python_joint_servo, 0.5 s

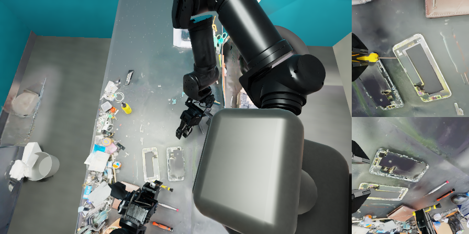R joints 76 -138 -3 -135 5 15 -33, 197 -126 120, 18 74 -64, 57 45 69, 38. L joints -43 60 -80 -117 145 33 56, 228 113 106, -17 -35 -92, 2 -93 35, 13. Camera 178 26 897, 9 -28 -96, -95 -30 0
right.servo_j([1.332, -2.417, -0.059, -2.363, 0.088, 0.254, -0.568])
right.gripper.move(0.038)
left.servo_j([-0.742, 1.040, -1.388, -2.050, 2.522, 0.571, 0.969])
left.gripper.move(0.013)

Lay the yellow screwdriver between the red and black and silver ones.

right.servo_j([1.294, -2.391, -0.025, -2.426, 0.046, 0.339, -0.466])
right.gripper.move(0.045)
left.servo_j([-0.665, 1.102, -1.363, -2.109, 2.431, 0.533, 1.006])
left.gripper.move(0.000)
